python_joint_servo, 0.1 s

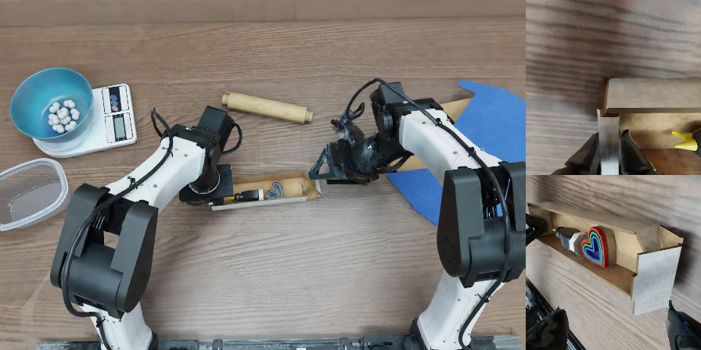R joints 8 114 75 -53 -45 -2, 332 -94 79, -11 71 -70, 7 -69 -72, 55. L joints -20 111 69 -49 1 -25, 312 134 27, -2 0 -100, 9 -100 0, 8. Camera 26 22 900, 36 0 -93, -2 -100 -1
right.servo_j([0.137, 1.995, 1.306, -0.930, -0.783, -0.030])
right.gripper.move(0.055)
left.servo_j([-0.346, 1.933, 1.205, -0.862, 0.010, -0.438])
left.gripper.move(0.008)

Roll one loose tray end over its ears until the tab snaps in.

right.servo_j([0.130, 2.017, 1.319, -0.916, -0.747, -0.025])
right.gripper.move(0.052)
left.gripper.move(0.003)
